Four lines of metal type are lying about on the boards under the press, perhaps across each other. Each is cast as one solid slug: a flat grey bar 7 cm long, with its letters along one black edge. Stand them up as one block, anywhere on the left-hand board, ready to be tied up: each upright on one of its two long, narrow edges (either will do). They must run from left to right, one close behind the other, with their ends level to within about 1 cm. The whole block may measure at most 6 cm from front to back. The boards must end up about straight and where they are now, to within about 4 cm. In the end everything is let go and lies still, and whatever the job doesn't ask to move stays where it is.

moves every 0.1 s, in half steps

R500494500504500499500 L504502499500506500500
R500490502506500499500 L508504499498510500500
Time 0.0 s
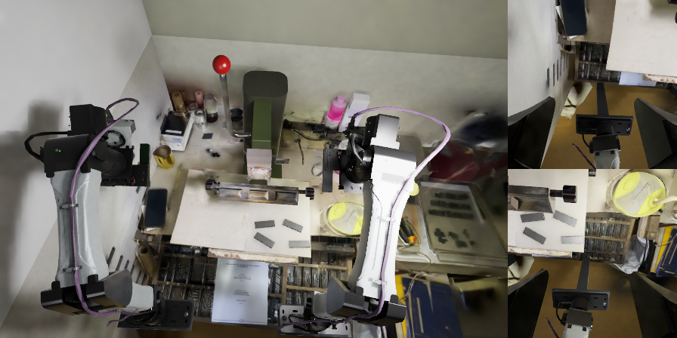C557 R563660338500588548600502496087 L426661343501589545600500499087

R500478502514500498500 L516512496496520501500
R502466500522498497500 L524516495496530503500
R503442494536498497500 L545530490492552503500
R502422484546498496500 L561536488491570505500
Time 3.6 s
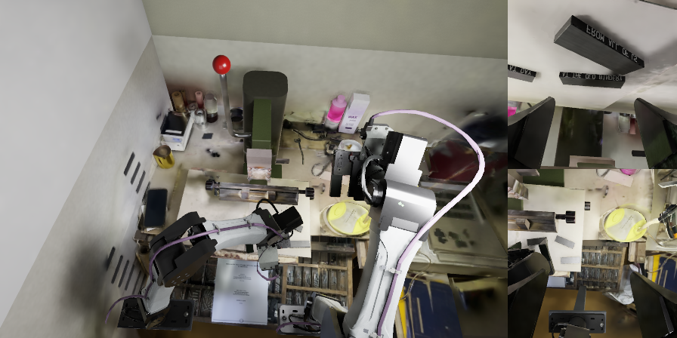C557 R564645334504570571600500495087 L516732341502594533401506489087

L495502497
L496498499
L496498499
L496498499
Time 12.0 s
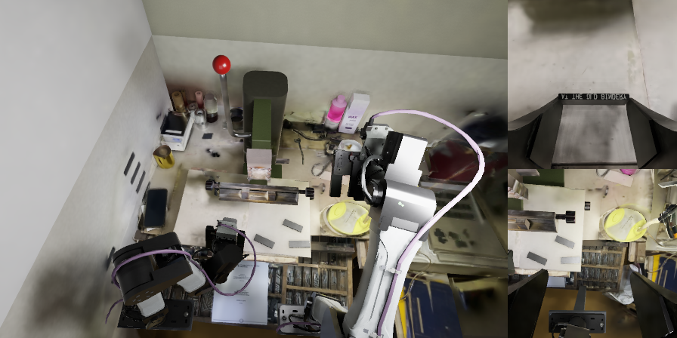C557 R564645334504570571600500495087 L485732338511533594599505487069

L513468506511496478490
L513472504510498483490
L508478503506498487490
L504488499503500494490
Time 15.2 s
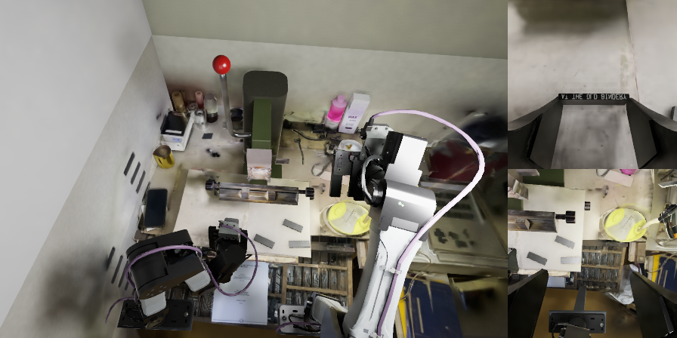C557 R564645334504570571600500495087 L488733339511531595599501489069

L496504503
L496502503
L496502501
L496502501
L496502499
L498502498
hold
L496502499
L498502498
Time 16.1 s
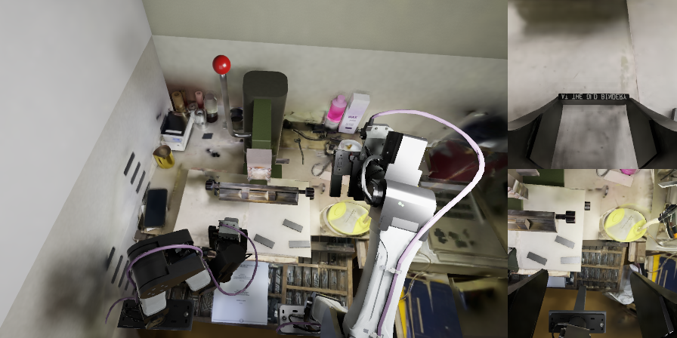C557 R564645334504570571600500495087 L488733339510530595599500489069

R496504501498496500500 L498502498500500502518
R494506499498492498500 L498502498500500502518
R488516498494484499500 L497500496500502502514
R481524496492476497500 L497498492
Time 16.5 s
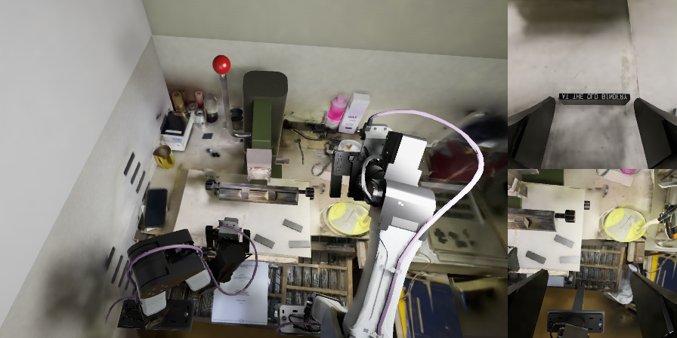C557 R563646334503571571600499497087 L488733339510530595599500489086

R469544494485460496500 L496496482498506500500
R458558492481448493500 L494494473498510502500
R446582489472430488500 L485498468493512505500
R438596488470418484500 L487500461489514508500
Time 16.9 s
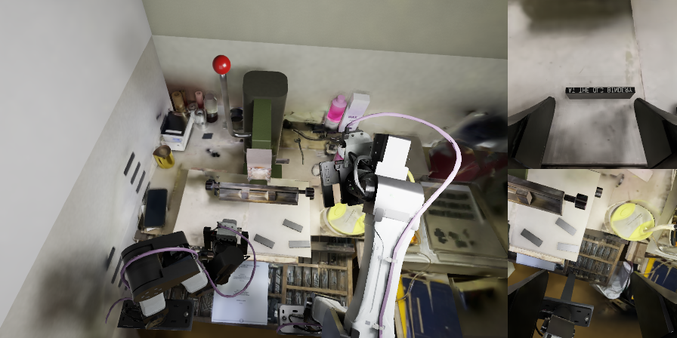C557 R558656333490578561597495522087 L486733337510532594599502488086

R436610489467410478500 L486502470479514511500
R438616490466406474500 L484506474472516514500
R443616494469404468500 L482500488465514513500
R447612495473402465500 L482490504461512509500
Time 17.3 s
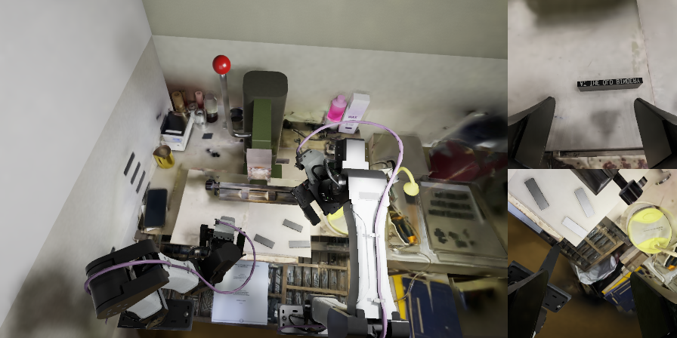C557 R547675331477590536575493565087 L483730336512541590599506484086

R454610500480402460500 L480476517462516503500
R457606508488402459500 L474470518464524501500
R459602512496402456500 L448476505466528503500
R460598516502402455500 L435480497468530504500
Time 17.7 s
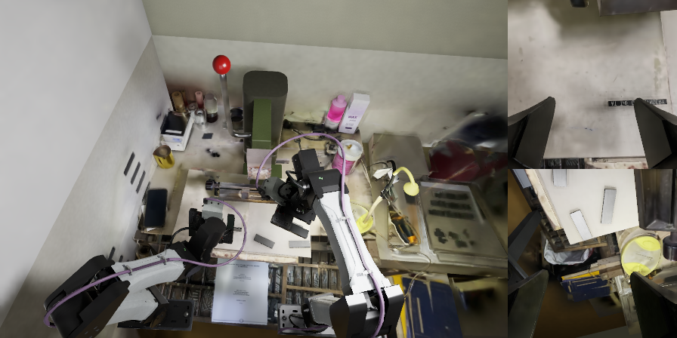C557 R537693329481597515531491595087 L473724342512554583599502485086

R458594520508402455500 L421482486470528504500
R457590522512402454500 L418482479470526502500
R453584527516402455500 L418478473472522500500
R451580529522402457500 L417474469474518500500
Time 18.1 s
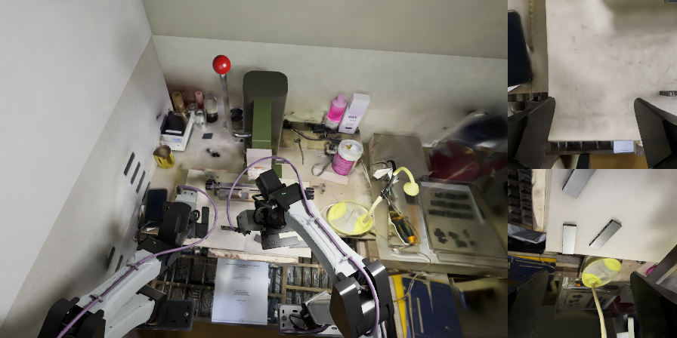C557 R529706329494599511484488598087 L456722343509563577599502486086

R447576529527404458500 L421468470479514497500
R445572528531404459500 L422464474483510496500
R449564523532414465500 L435462479490508497500
R454558518530422470500 L446460485494506497500
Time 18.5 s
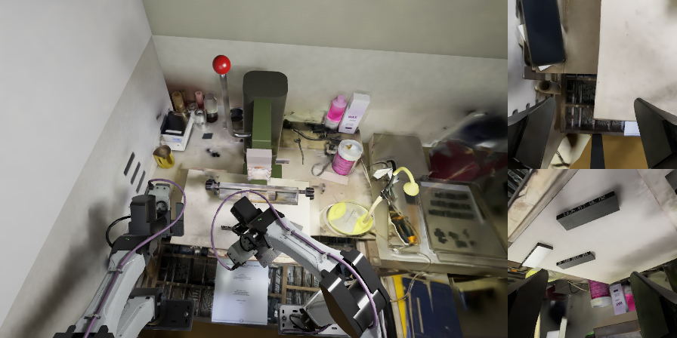C557 R519721329504597523432486572087 L436717340503572570600501495086

R464546515525436476500 L464464491499508496500
R473540510519446479500 L473466496501506496500
R485530506514462484500 L488468502505506495500
R494526499510470485500 L495468507508506497500
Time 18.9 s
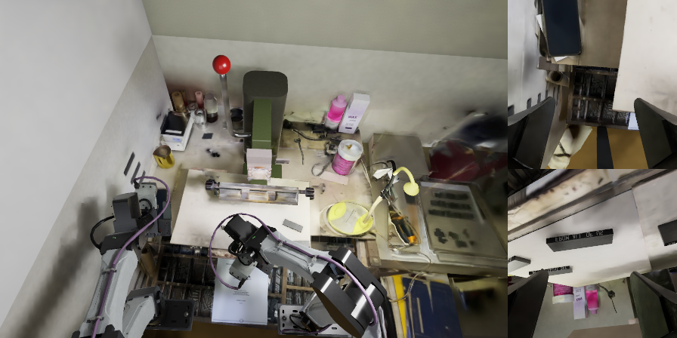C557 R515727328504595531416487552087 L428715338499574567600501499086

R502520498506480487500 L505472509510508497500
R507518495502488488500 L510476511510510497500
R510512497501494490500 L514478510510510497500
R510508497501496490500 L514476510510510497500
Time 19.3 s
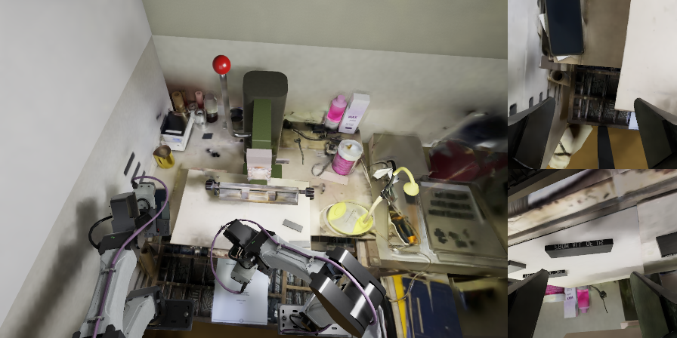C557 R514730327504594533412487546087 L427714338499574567600501500086

R510506497501496492500 L514476510510510497500
R512506496499496492500 L514476512510510497500
R512506498499498492500 L512478511510510497500
R512506498499498492500 L507484507508506497500
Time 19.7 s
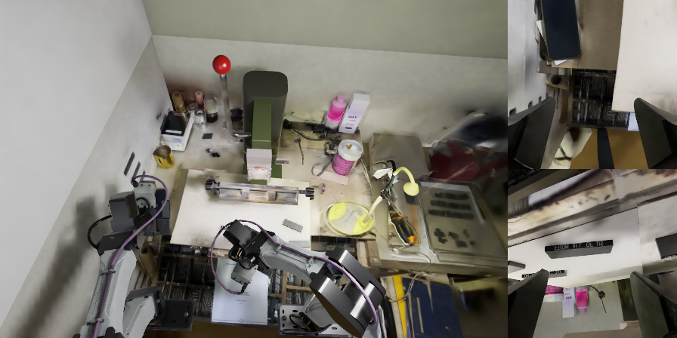C557 R514730327504594534412488545087 L429712339502572569600500497086

R510506497499498492500 L505492503504504497500
R510506497499498492500 L503496504
R508504497
R504502497
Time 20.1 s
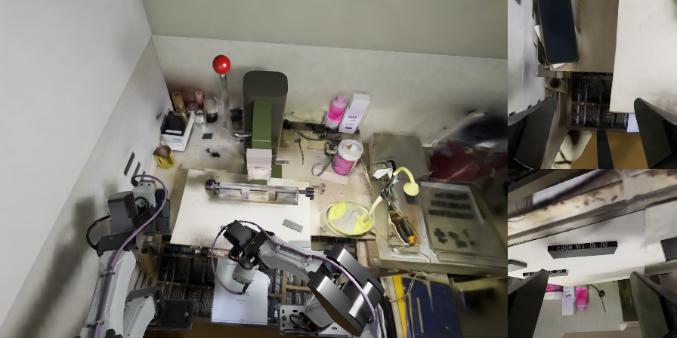C557 R515730328506594534411490544087 L429711339504571570600499495086

hold
hold
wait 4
R503502495
R503506494496500501500
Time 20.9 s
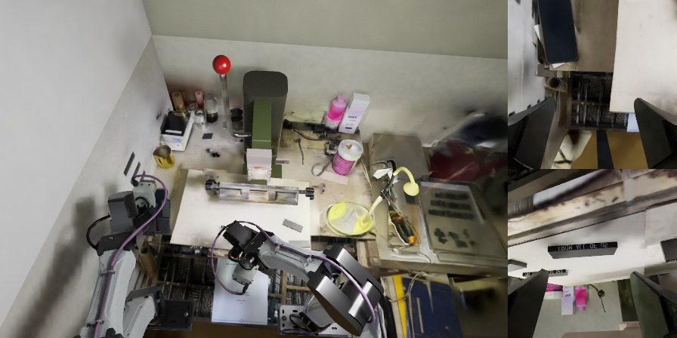C557 R515730327507594534411490544087 L429711339504571570600499495086

R505512493494500497500
R505518493491502495500
R505524493491502493500
R501524496491500493500
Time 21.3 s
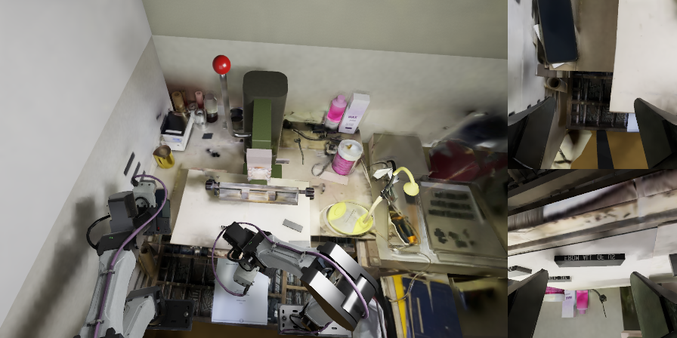C557 R516734326511595530410496544087 L429711339504571570600499495086

R498518498491502495500
R496512503494502497500
R491504505
R489498508
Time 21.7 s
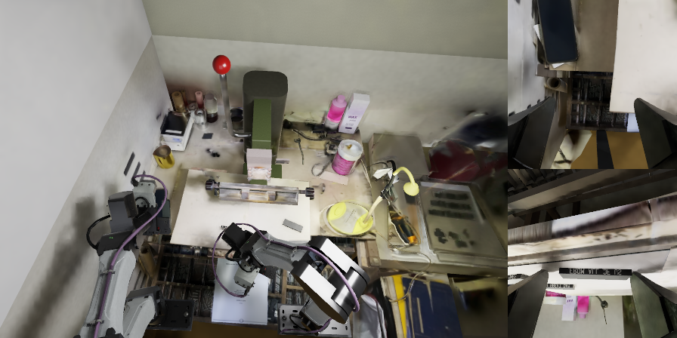C557 R517737326514595528410501544087 L429711339504571570600499495086

R489498506
R491498505
R491498505
R491498505
R491498505
R490498503
R492498501
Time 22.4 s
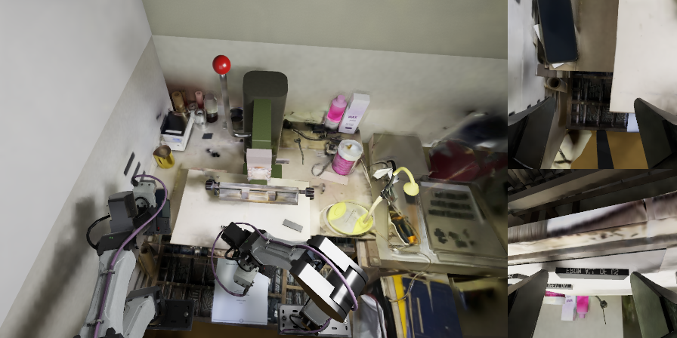C557 R516737326514595528410501544087 L429711339504571570600499495086

R494498501
R494498501
R496498501
hold
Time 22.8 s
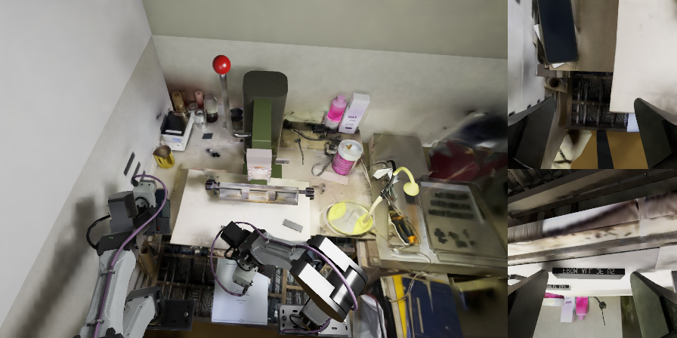C557 R516737326513595527410500544087 L429711339504571570600499495086

hold
hold
R500500500500500498472
R500500500500500498472
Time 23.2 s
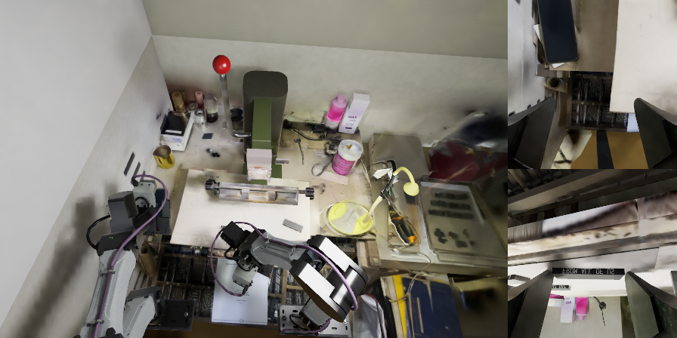C557 R515737326513595527410500544073 L429711339504571570600499495086

R500500500500500498483
R504500499500500498490
R504500499500500498490
R504500499500500498490
R505496495498504500490
R507494493498506500490
R508490487494514503490
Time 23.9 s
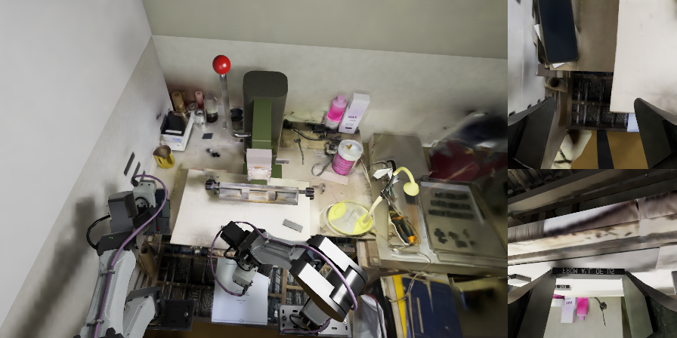C557 R516737326513596526411500545069 L429711339504571570600499495086

R506484485493520505490
R503476477487538508490
R502468473483552510490
R492458471478574515490
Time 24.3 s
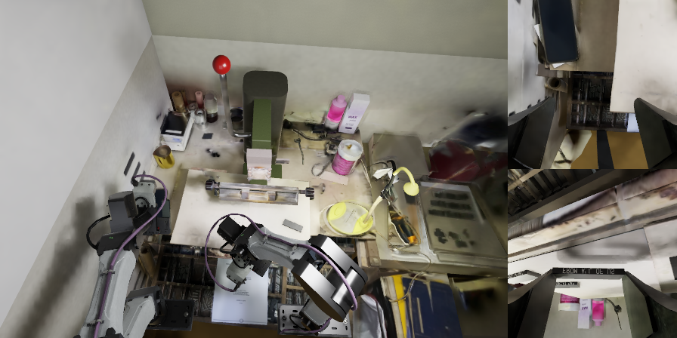C557 R514732324512597519419499559069 L429711339504571570600499495086

R489456465470590516490
R478454471467604523490
R468454476466610529490
R460454485469612539490
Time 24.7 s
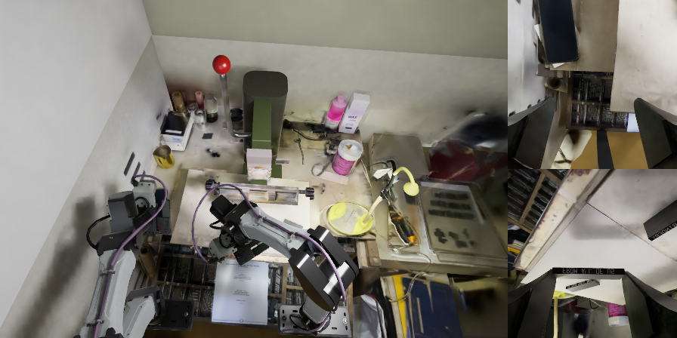C557 R507724326502600505455497589069 L429711339504571570600499495086

R451456493474614544490
R444460506481614551490
R436462517489614556490
R436464531500612561490
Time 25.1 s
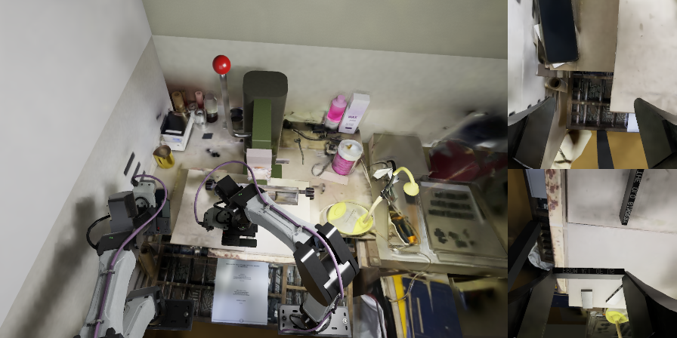C557 R502719327485599501502500600069 L429711339504571570600499495086

R430456546513612565490
R435450553525608567490
R443450552531606566490
R449456553537604564490
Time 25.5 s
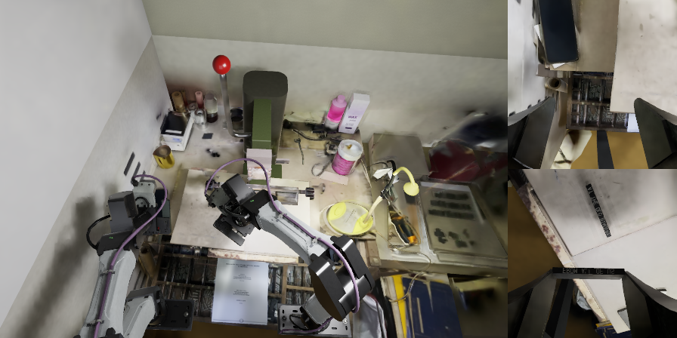C557 R496715331466591522557501582069 L429711339504571570600499495086

R455458559544604559490
R457458558552600555490
R459454556558594555490
R465454553562588552490
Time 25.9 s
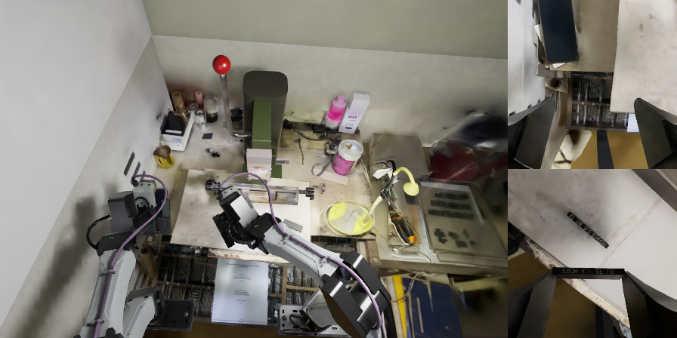C557 R493717332469580551586501551069 L429711339504571570600499495086

R473452552566584552490
R476454548570578551490
R480452543571574549490
R483454539571568547490
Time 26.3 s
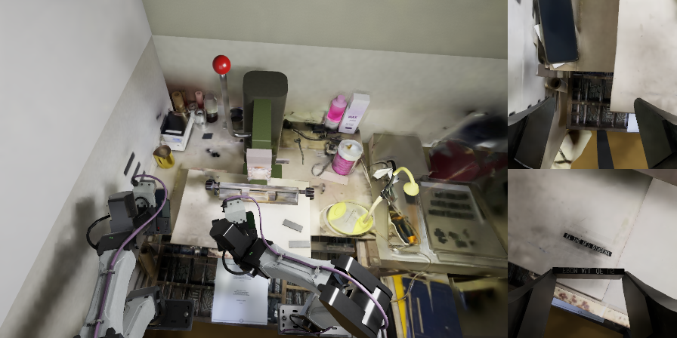C557 R490719332481561577597501524069 L429711339504571570600499495086

R486462532571564545490
R495486523561554534490
R500496514554546527490
R500496514545538522490
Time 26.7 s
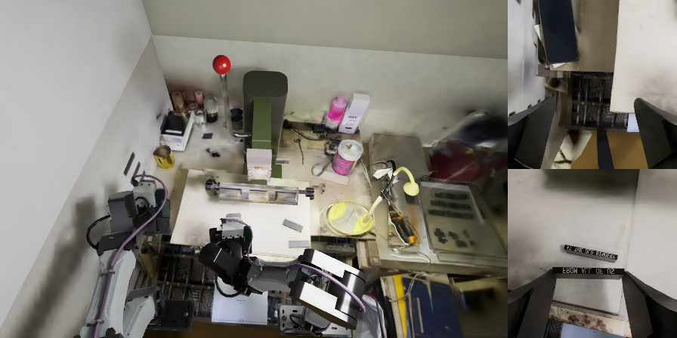C557 R488723331492543590600502508069 L429711339504571570600499495086

R500498512539532519490
R504500512530526514490
R505504509523520509490
R506498511517514510490
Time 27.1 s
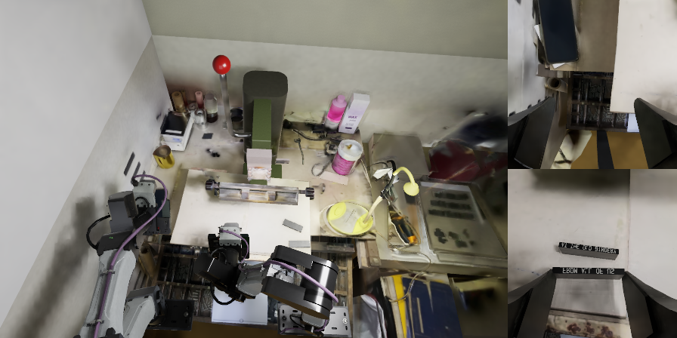C557 R488729331501533594600498499069 L429711339504571570600499495086

R502494512515512510490
R500486512514510512490
R499482510512510513490
R497478510512508513490
